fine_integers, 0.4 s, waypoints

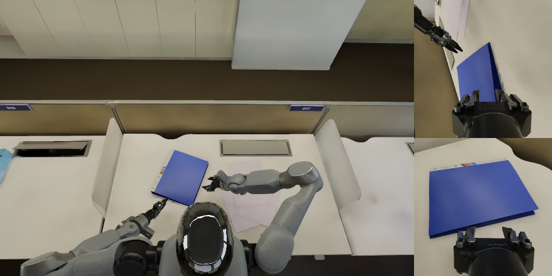R 472 -25 161, 36 53 -76, 83 -56 0, 61. L 347 202 183, 69 -47 -55, -40 38 -83, 36. Camera -123 13 1502, 57 -3 -82, -2 -100 3
47232,-2507,16077,-23724,-12517,-8679,6063,34726,20202,18333,-10257,21771,-11248,3597

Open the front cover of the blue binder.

47215,-2505,16061,-23722,-12521,-8677,5971,34798,19418,17550,-10098,21794,-10987,3558
